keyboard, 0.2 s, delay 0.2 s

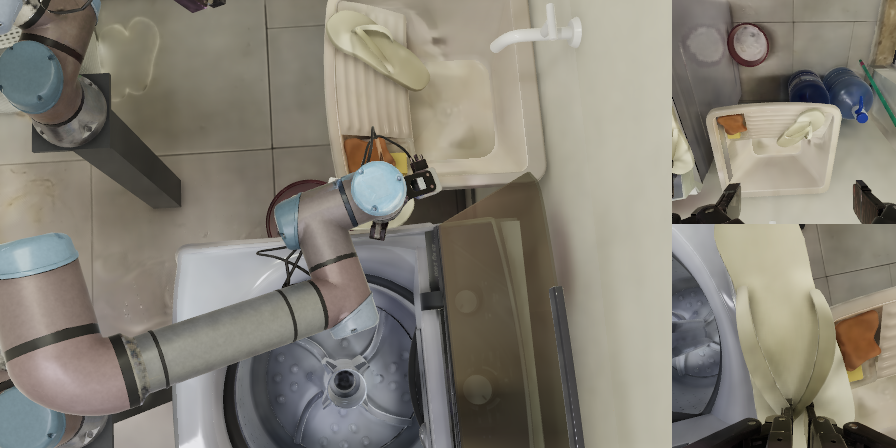R 88 1319 238, 10 99 9, 17 -10 98, 12. L -176 1044 546, 51 86 3, -5 -1 100, 88. Camera 2177, 0 99 15, 100 0 0

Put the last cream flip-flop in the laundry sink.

R> d20 f24 w45 e6 l1 x12
